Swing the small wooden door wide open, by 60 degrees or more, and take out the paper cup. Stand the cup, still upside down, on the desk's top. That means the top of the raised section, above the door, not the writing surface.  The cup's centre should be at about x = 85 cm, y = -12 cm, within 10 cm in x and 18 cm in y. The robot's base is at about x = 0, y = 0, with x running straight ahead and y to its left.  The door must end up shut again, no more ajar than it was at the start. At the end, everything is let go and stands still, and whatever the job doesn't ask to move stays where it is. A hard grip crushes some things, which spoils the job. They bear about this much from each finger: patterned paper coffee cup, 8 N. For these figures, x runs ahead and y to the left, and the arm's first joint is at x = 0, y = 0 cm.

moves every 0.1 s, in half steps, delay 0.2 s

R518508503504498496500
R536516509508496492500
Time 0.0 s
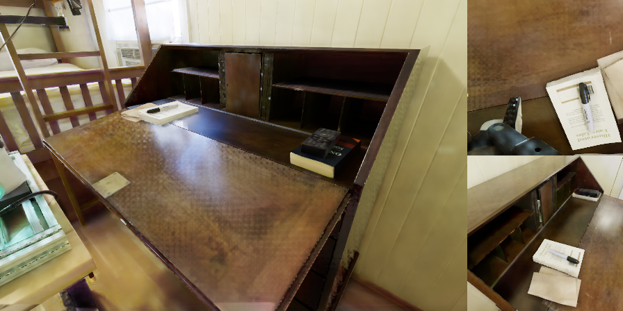C528 R396486432515599498445510583083e333418325

R575532516516494485500
R607544518521490479500
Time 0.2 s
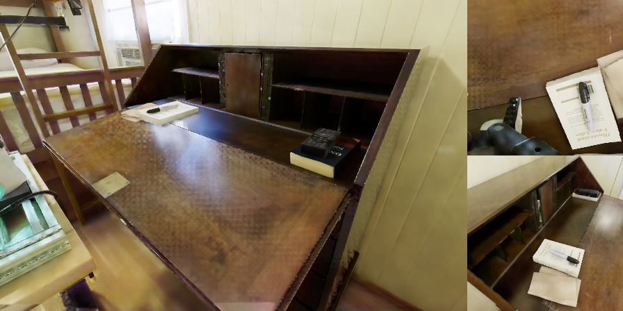C528 R397487433516599500445509583083e333418325

R629552520525488475500
R639558517525488471500
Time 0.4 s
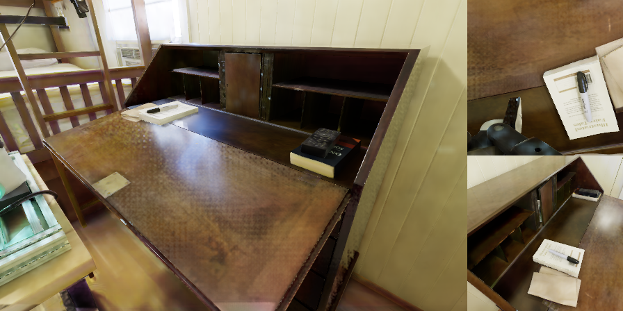C528 R403489435520598506444507583083e333418325

R641558519527486469500
R639558519527486469500
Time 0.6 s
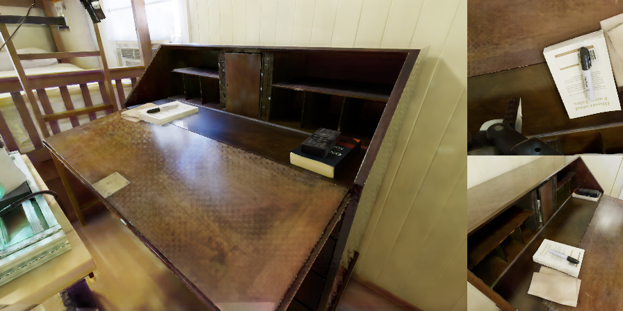C528 R413494437526596513442504582083e333417327

R639558519525486471500
R639558521525486471500
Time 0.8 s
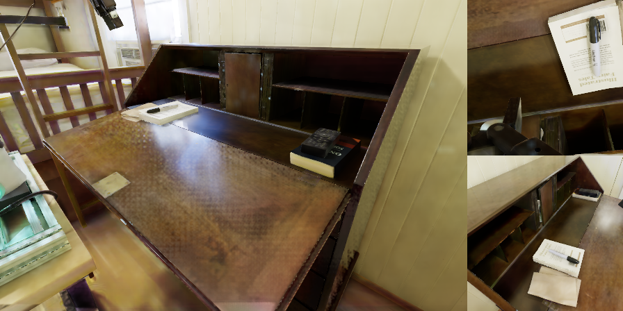C528 R423498440533592522440503580083e335416329

R639560523525486471500
R641562525525486471500
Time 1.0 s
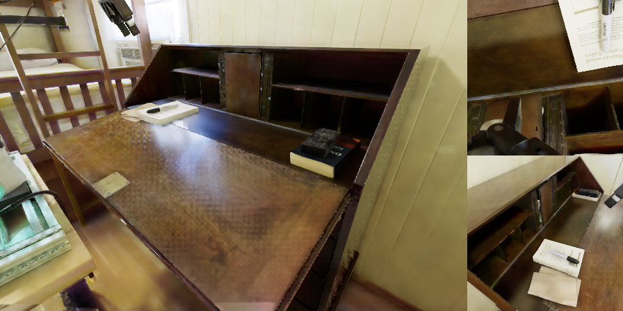C528 R433502441539587530438501579083e338413334

R639566529525486471500
R637568535527484471500
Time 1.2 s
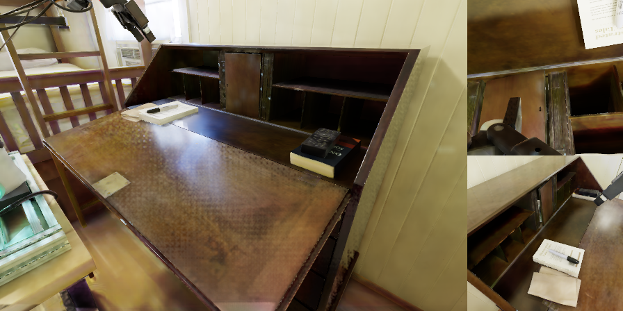C528 R443505443545581538436500577083e345410341

R628570546519494477500
R618572554511504484500
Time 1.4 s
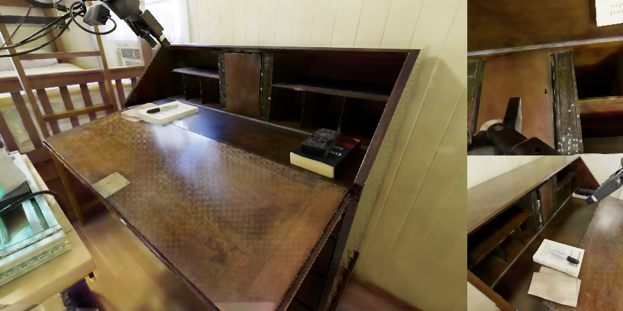C528 R452509445550574545433499575083e355407349

R604564569506514490500
R589554583506520494500
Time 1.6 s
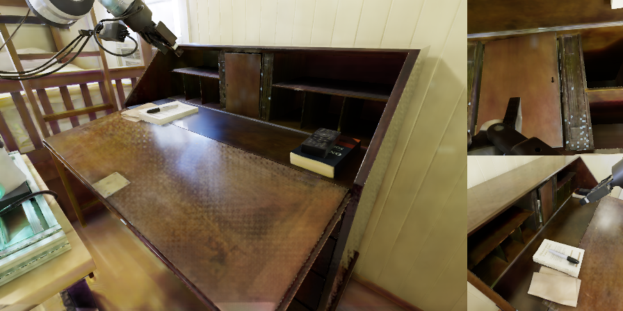C528 R460515446554570548434500575083e366406359

R571542576504518496500
R558536564502516498500
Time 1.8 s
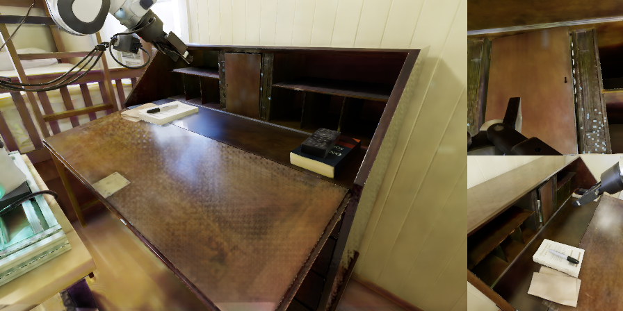C528 R466519451557568546438500578083e375408367

R543526543500510498500
R531514527
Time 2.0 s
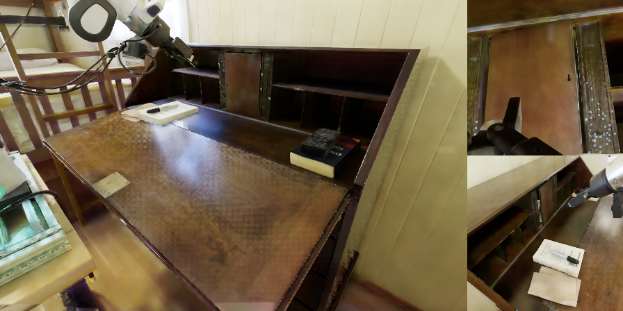C528 R469521455559567544441499581083e382410372

R521504515
R514496508
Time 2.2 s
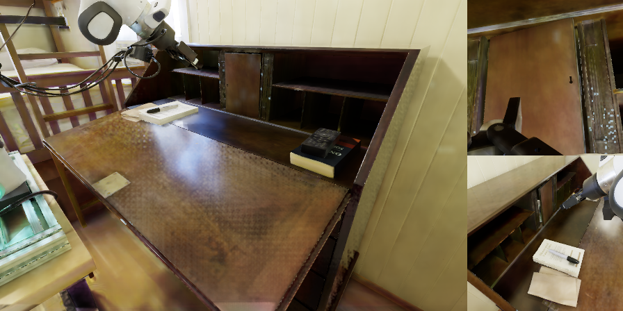C528 R471524458560568543443499582083e387412375

R512492506
R510492504
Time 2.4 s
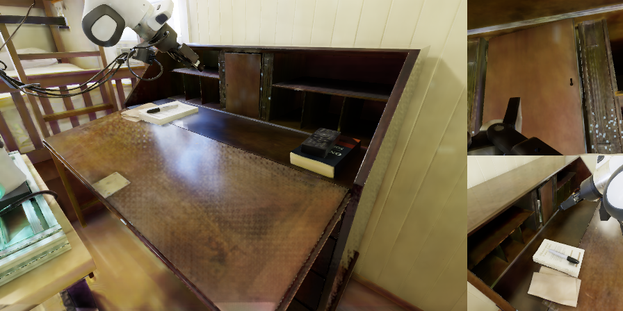C528 R472524458560568542443499582083e388412376

R508494504
R506498502
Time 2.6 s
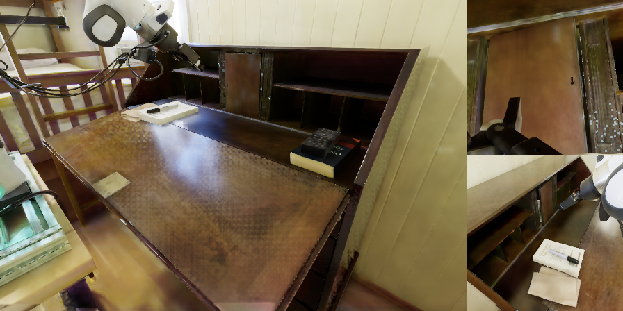C528 R472524459561567542443500582083e388412376

hold
hold
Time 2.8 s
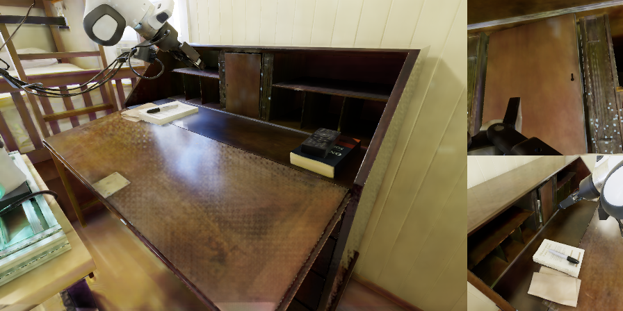C528 R473523459561567542443500582083e388412376

hold
hold
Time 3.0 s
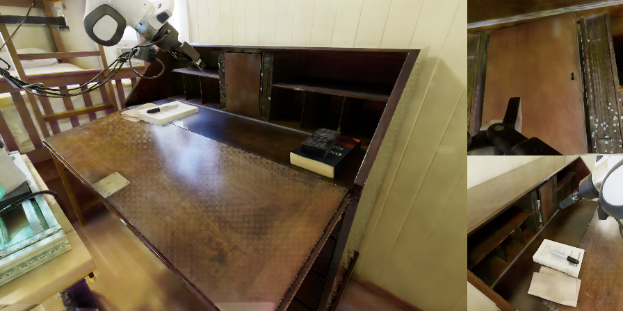C528 R473523459561567542443500582083e389413376

hold
hold
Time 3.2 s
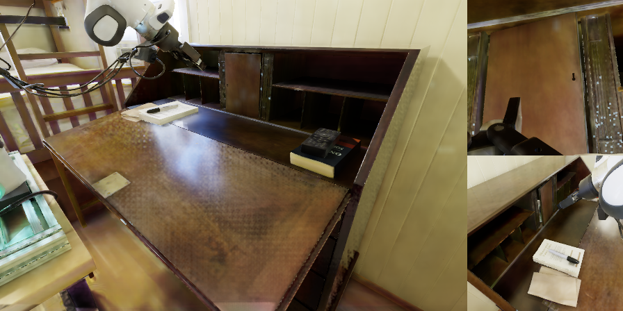C528 R473523459561567542443500582083e389413376

hold
R516504511502504500500
R535510521502506498500
R555518534502510498500
R571526544502512498500
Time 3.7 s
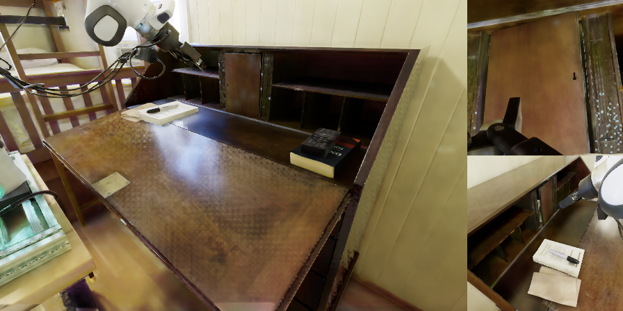C528 R474523459562567542444500583083e390413377

R582532551502514498500
R586534555502514498500
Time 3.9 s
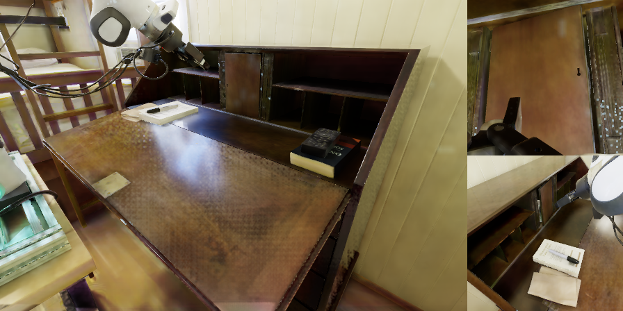C528 R478524461563566540446500584083e393415380

R584532555502514496500e547560574
R580528553502514496500e533558577
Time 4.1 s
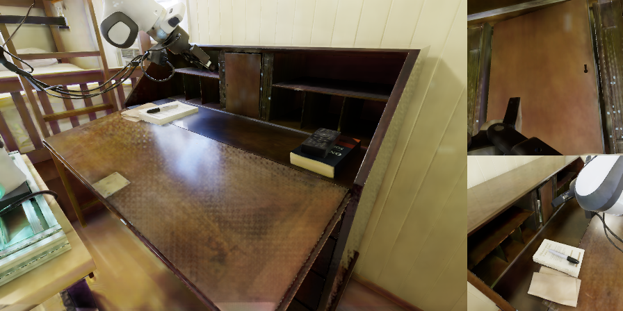C528 R484526465565566538449500586083e397419384

R568522548502510496500
R556514546502506498500
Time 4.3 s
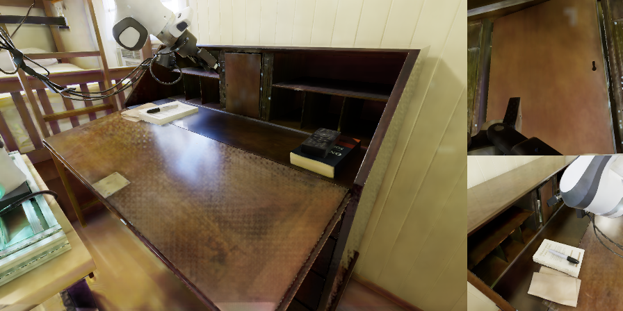C528 R490529468567565536453500588083e400423389

R547508540
R541504533
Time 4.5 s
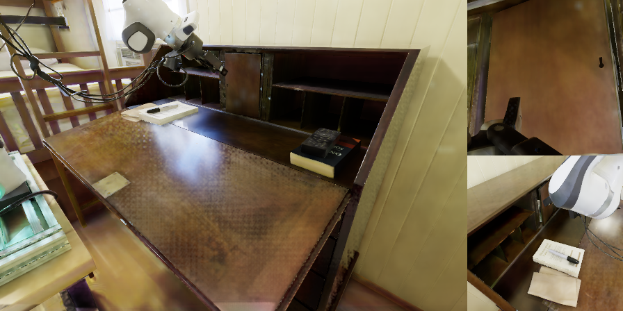C528 R493530471568564534454501589083e401426393

R533504529e493518528
R525504525e487512526
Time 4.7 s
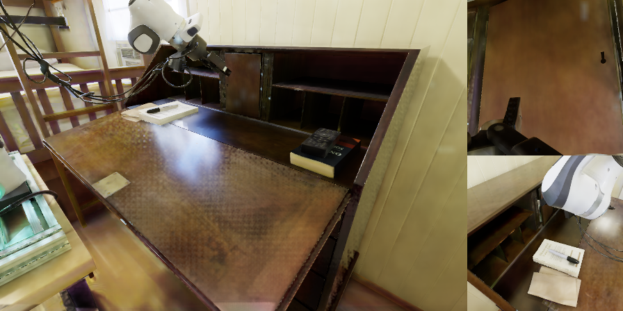C528 R496530473569564534455501590083e402428395

R519502515
R512502508
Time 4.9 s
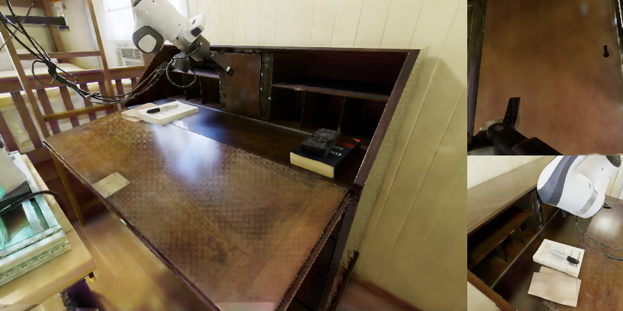C528 R499530474569564533455502589083e401429397

R510504494504502504500
R508504486504502506500
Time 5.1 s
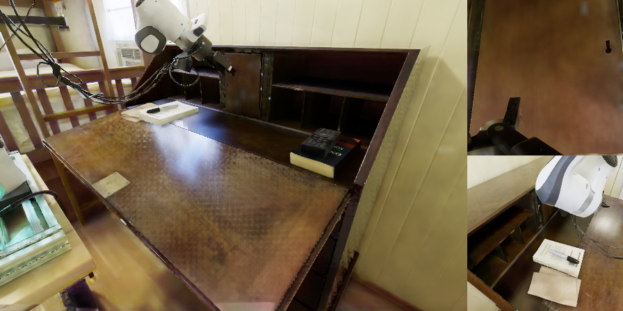C528 R500530475570563533455503589083e401429398

R501504480506500506500
R495506474506500506500
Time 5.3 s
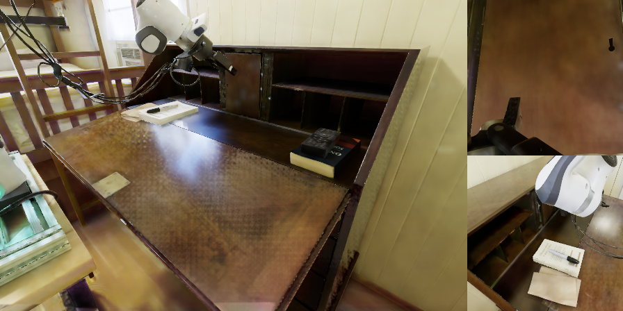C528 R501530474570563533455503589083e401430398

R489506462504500506500e491474472
R482502447504500506500e485468466
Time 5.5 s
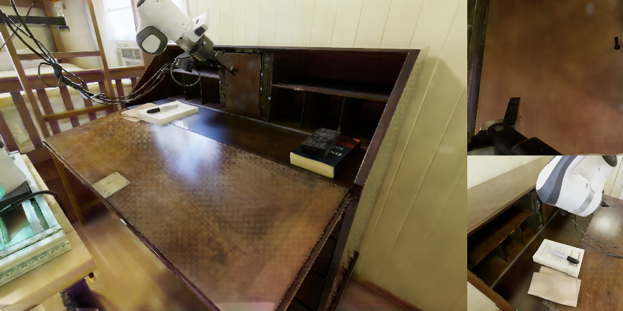C528 R501530474570563534455502589084e402430398

R478500429
R473498411
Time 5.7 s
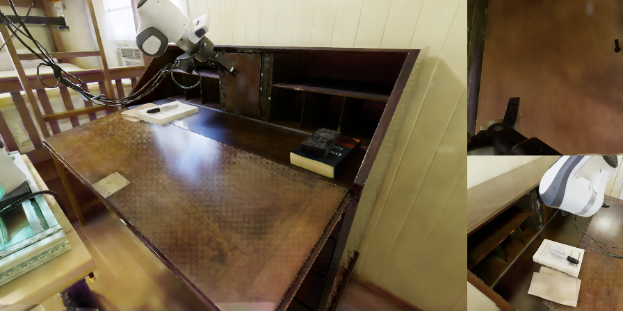C528 R501531473570563535454502589084e401429397

R472498389500502506500
R476496375500504508500
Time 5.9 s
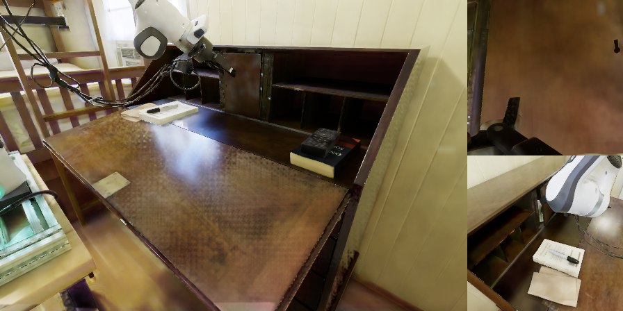C528 R499531470569563535454501589084e401427395

R483496360498504508500
R489494354498504508500
